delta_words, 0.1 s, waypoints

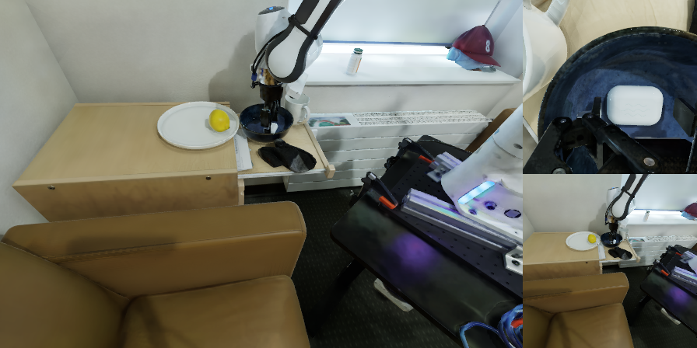R 66 478 685, 10 99 -1, -34 2 -94, 74. Camera 509, 5 73 69, 100 -6 0

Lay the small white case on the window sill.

R left 3 down 8 away 3 cw 1 open 1
